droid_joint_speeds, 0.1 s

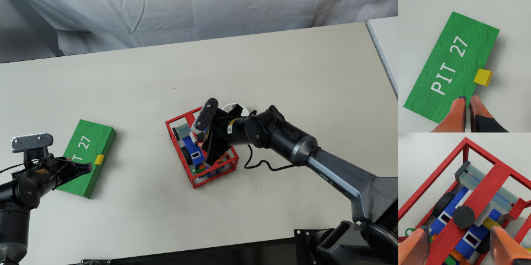R joints 34 89 -59 23 35 -35, 289 -36 169, 31 46 -83, 82 -58 -1, 45. L joints 16 62 -42 -9 44 14, 259 309 192, 54 0 -84, 0 -100 0, 0. Camera 9 -5 867, 39 -1 -92, -12 -99 -4

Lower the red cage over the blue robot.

done
